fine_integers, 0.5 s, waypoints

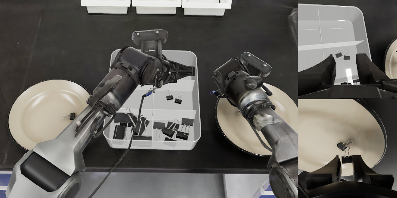R 490 -228 76, 29 -38 -88, 72 69 -6, 17. L 523 -20 148, 51 -32 -80, -15 -95 29, 28. Camera 3 18 853, 53 1 -84, 2 -100 1
49015,-22845,7570,10433,24805,-3347,1723,52340,-1951,14833,27076,-996,7779,2842

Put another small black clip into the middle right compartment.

49745,-19827,9570,5321,26366,-3298,1396,48920,15974,13833,26585,10277,3255,2738
